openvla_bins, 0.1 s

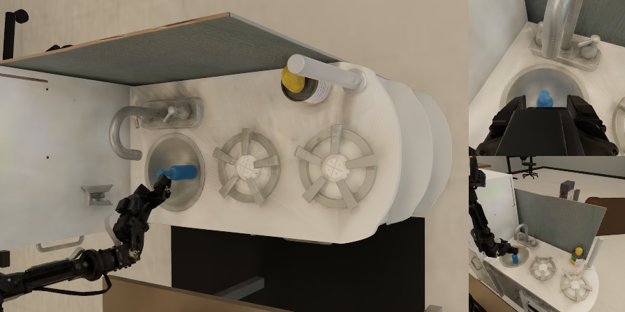R -155 58 916, 16 -68 71, 77 -37 -52, 55. Camera 748, -56 1 -83

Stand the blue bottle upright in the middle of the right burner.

128 128 128 128 128 128 254
